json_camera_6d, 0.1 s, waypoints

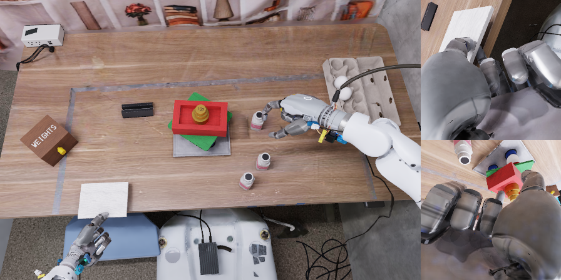R 167 -38 901, -48 45 76, 27 89 -36, 40, tips -53 -138 232, -49 -188 233, -19 -137 131, 1 -142 128, 18 -151 119. L -322 229 993, 66 -67 34, -2 44 90, 4, tips -73 157 217, -74 170 218, -42 139 132, -21 145 131, -2 149 119. Camera 1036, 0 -37 -93
{"right": {"position": [0.167, -0.038, 0.901], "rotation": [0.837, -0.030, 0.547, 0.267, 0.894, -0.359], "gripper": 0.040, "thumb": [-0.053, -0.138, 0.232], "index": [-0.049, -0.188, 0.233], "middle": [-0.019, -0.137, 0.131], "ring": [0.001, -0.142, 0.128], "little": [0.018, -0.151, 0.119]}, "left": {"position": [-0.322, 0.229, 0.993], "rotation": [0.749, 0.601, -0.280, -0.018, 0.441, 0.897], "gripper": 0.004, "thumb": [-0.073, 0.157, 0.217], "index": [-0.074, 0.170, 0.218], "middle": [-0.042, 0.139, 0.132], "ring": [-0.021, 0.145, 0.131], "little": [-0.002, 0.149, 0.119]}}

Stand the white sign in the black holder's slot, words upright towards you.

{"right": {"position": [0.156, -0.034, 0.898], "rotation": [0.835, -0.078, 0.544, 0.280, 0.912, -0.299], "gripper": 0.042, "thumb": [-0.053, -0.139, 0.232], "index": [-0.049, -0.187, 0.233], "middle": [-0.019, -0.137, 0.131], "ring": [0.001, -0.142, 0.128], "little": [0.018, -0.151, 0.119]}, "left": {"position": [-0.314, 0.220, 0.986], "rotation": [0.754, 0.593, -0.282, -0.013, 0.443, 0.896], "gripper": 0.000, "thumb": [-0.073, 0.157, 0.217], "index": [-0.074, 0.170, 0.218], "middle": [-0.042, 0.139, 0.132], "ring": [-0.021, 0.145, 0.131], "little": [-0.002, 0.149, 0.119]}}
